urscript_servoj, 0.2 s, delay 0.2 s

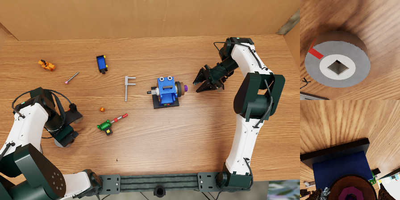R joints -6 142 118 -93 -41 74, 395 -189 90, -26 67 -69, -96 -10 27, 40. L joints 26 91 55 -60 -11 66, 196 387 75, -16 13 -98, -64 -77 1, 89. Camera 62 39 785, 37 -2 -93, -3 -100 1
servoj([-0.1048, 2.4746, 2.0664, -1.6272, -0.7125, 1.2903]) # right
rq_move(141) # right
servoj([0.4603, 1.5885, 0.9625, -1.0414, -0.1868, 1.1594]) # left
rq_move(4) # left

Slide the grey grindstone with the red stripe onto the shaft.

rq_move(140) # right
servoj([0.4671, 1.6593, 1.0073, -1.0369, -0.2378, 1.1465]) # left
rq_move(1) # left
